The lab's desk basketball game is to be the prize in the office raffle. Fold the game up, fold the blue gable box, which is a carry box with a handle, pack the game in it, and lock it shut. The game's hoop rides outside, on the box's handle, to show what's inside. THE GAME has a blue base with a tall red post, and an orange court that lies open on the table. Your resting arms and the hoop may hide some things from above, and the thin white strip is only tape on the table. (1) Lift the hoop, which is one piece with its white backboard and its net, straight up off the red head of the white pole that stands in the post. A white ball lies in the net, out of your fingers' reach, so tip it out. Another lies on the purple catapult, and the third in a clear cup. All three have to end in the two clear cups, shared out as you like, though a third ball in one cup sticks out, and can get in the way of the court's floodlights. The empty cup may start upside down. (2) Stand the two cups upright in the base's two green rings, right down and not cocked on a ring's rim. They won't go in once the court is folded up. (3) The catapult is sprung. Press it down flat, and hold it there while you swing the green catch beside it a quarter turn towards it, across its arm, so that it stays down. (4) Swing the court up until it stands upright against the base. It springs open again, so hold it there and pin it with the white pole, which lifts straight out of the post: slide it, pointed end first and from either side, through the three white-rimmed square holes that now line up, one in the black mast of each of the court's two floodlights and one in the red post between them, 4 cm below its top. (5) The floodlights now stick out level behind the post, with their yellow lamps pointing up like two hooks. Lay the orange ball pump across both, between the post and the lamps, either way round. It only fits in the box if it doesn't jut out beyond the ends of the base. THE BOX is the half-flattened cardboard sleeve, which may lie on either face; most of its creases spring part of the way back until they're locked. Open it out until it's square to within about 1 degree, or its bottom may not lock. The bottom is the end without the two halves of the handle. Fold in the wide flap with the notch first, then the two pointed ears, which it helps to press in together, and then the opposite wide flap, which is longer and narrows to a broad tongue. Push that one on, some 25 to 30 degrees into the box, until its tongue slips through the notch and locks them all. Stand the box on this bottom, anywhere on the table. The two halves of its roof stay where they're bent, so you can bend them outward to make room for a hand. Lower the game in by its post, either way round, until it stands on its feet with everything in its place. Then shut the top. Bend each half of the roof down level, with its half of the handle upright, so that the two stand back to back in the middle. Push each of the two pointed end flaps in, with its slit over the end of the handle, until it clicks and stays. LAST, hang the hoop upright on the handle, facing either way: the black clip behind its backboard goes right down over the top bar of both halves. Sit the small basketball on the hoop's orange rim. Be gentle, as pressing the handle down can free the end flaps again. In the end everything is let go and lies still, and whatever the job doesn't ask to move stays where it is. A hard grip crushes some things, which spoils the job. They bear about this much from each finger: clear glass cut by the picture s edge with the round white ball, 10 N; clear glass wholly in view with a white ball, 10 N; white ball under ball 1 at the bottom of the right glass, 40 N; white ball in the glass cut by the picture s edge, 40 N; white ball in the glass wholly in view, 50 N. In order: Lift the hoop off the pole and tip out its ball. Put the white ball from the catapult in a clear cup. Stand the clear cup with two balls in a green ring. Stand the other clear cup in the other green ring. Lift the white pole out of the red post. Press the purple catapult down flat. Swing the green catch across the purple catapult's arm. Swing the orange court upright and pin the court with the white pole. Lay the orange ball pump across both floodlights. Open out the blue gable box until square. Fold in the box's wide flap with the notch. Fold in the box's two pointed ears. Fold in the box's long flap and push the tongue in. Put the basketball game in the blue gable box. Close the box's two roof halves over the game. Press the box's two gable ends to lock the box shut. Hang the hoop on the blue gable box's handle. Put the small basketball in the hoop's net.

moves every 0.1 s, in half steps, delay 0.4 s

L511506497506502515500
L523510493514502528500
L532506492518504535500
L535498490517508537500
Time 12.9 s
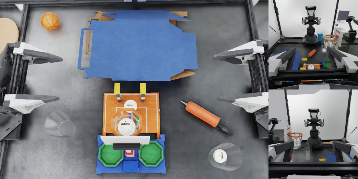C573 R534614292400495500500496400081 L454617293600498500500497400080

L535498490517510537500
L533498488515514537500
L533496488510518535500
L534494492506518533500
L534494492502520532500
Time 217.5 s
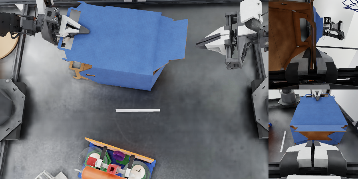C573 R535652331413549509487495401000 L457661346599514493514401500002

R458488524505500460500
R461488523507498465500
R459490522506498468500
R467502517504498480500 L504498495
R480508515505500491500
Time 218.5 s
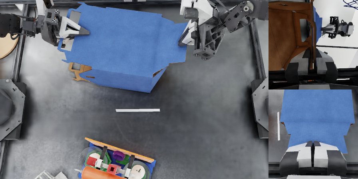C573 R524656333447584505486498401000 L457661345599514493514401499002

R501510517503510530500
R499508516502510526500
R497510516501512523500
R494512517499512523500
R494516519499512521500
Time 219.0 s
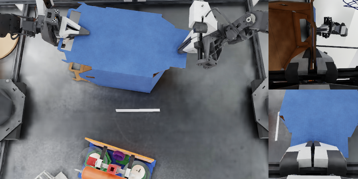C573 R525664331435576505491499400000 L457661345599514493514401499002

R492516518498510520500
R492516518498510518500
R490516518497510516500
R491516516497510516500
R490514518499510515500
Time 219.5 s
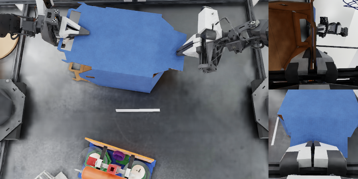C573 R524668332423563508491501400000 L457661345599514493514401499002

R490516518499508515500
R488518517498508512500
R487516515500506513500
R482518515501506515500
R476518515501506517500
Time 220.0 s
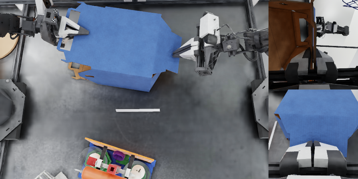C573 R522672332417555510489501401000 L457661345599513493513401499002

R465516516500506519500
R456516513500502519500
R445506514501502515500
R443498513503500509500
R449490513503500505500
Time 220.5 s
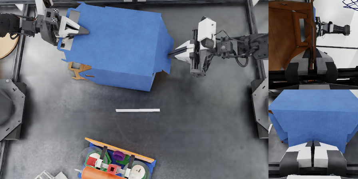C573 R518677334413547512486500401000 L457661346599514493514401499002

R455486510
R461482510
R463480509
R465478510
R463474509502500507500
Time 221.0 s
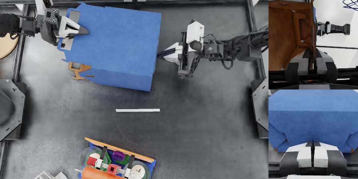C573 R509681336410542513486499401000 L457661346599514494514401499002

R468474508502500507500
R472474508502500507500
R488470504502500507500
R503466503502502507500
R530456499502500507500
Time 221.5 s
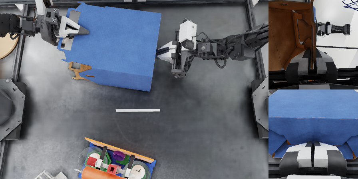C573 R505681337411543513486500401000 L457661346599514494514401499002

R552444496502500507500
R561444501502502507500 L498500506
R556446504502502507500 L498500508
R548458501 L498500508
R528468503 L498500508
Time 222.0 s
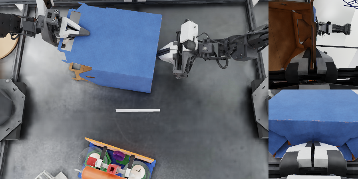C573 R508679335410543511487499401000 L457661345599514492514401499002

R524474504 L498500506
R522476503 L498498506
R523476506 L498500506
R519476506
R517478506
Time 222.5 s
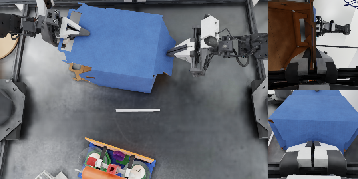C573 R518672334410542511487499401000 L457661345599514492514401499002

R517480506
R516480508
R516480508
R510484508
R506486508
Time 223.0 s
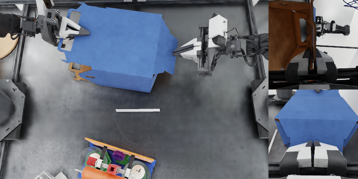C573 R522670333410542511487499401000 L457661345599514493514401499002

R501488509
R501488509
R501488511
R499490508
R499494504
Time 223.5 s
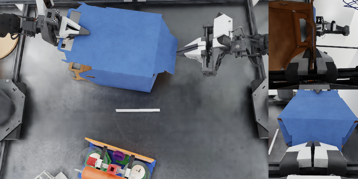C573 R524669332410541511487500401000 L457661345599514493514401499002

R499496504
R499496502
hold
R497496501
hold
